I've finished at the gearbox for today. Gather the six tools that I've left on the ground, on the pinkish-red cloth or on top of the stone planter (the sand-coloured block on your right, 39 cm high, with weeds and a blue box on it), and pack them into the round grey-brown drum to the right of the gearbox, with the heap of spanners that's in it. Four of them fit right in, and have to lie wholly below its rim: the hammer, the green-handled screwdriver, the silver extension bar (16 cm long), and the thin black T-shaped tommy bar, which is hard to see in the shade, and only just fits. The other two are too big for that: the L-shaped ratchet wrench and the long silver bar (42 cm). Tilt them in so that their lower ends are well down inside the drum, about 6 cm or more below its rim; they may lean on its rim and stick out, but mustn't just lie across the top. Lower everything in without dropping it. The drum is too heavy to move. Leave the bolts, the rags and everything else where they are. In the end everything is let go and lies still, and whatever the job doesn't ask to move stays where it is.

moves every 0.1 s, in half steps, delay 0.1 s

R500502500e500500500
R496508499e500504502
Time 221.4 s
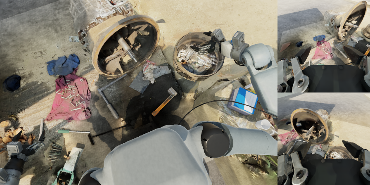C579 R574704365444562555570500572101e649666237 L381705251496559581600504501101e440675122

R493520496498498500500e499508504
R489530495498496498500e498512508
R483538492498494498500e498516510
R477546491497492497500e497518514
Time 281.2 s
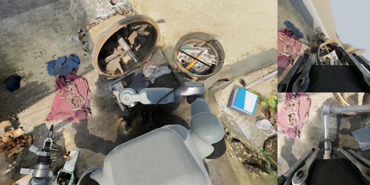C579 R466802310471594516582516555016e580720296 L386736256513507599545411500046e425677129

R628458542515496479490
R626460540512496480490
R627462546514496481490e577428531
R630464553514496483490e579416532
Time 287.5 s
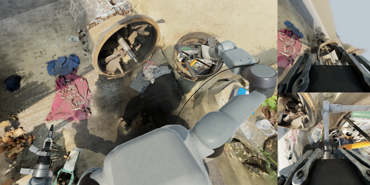C579 R581790372439579506576556534016e631671295 L386736256513507599545411500046e425677129

R505492497506498493490
R508484493511496486490
R512472484519494478490
R508460481526492475490
R496448483530488476490
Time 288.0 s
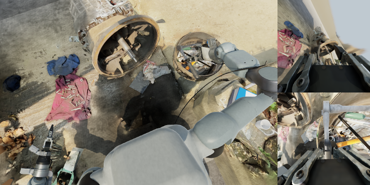C579 R588789369455588514584536541016e636664289 L386736256513507599545411500046e425677129

R483442486530488476490
R492448500530488476490
R506456511530490476490
R528468539532492474490
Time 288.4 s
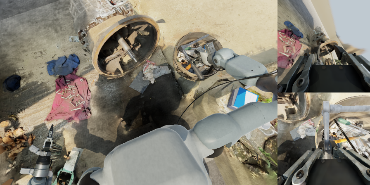C579 R591782368472591529585509553016e641656281 L386736256513507599545411500046e425677129

R545474559535492473490
R553486569530496474490
R555496569525498479490
R541498556518498485490
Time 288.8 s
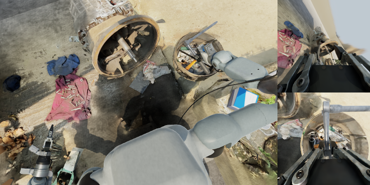C579 R601780379488588547581482555016e642655280 L386736256513507599545411500046e425677129

R529496545514498491490
R514492528509500496490
R503492515
R498490510
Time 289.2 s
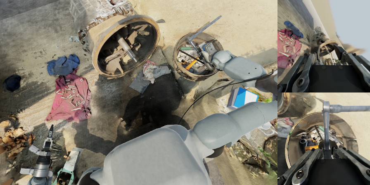C579 R605781383491585551580475555016e641656281 L386736256513507599545411500046e425677129

R496490509
R496490509
R496490509
R498490510
R498490508
R497492505
R499496504
hold
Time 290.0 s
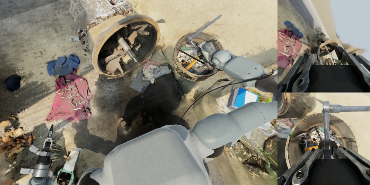C579 R604780384491585552580475554016e640657282 L386736256513507599545411500046e425677129

hold
R496530507503500503490
R491562512509500506490
R496596499
R505608485
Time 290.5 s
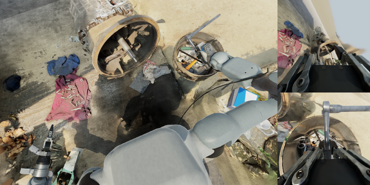C579 R602789387487582556581476554016e638662286 L386736256513507599545411500046e425677129

R514598491
R515588495
R511572494
R510560492
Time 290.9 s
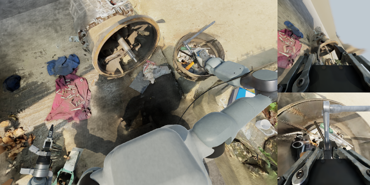C579 R602805387488582556581476553016e633671291 L386736256513507599545411500046e425677129

R510542494
R510534494
R508520493498500500516
R506514491498500500516
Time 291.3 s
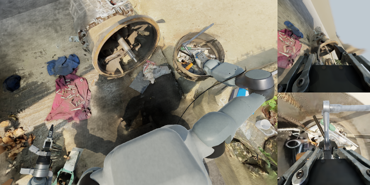C579 R603810388488582557581475553022e630676293 L386736256513507599545411500046e425677129

R505510489498500500514
R506514483496500499505
R502516480
R502518480
